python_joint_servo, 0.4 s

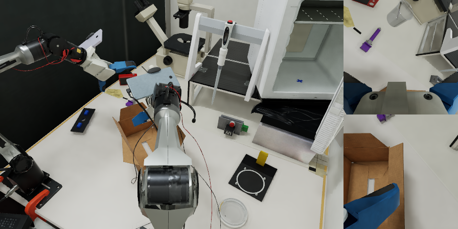R joints 28 78 -66 11 41 111, 326 -41 195, 42 49 -76, 80 -60 5, 117. L joints -14 84 -76 -2 46 86, 425 163 220, 66 -24 -71, 41 -68 61, 45. Camera -208 -416 820, 63 35 -69, 48 -88 -1
right.servo_j([0.495, 1.362, -1.152, 0.194, 0.719, 1.932])
right.gripper.move(0.117)
left.servo_j([-0.241, 1.463, -1.328, -0.036, 0.808, 1.497])
left.gripper.move(0.045)

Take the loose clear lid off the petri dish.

right.servo_j([0.333, 1.294, -1.116, 0.148, 0.766, 1.910])
right.gripper.move(0.116)
left.gripper.move(0.046)
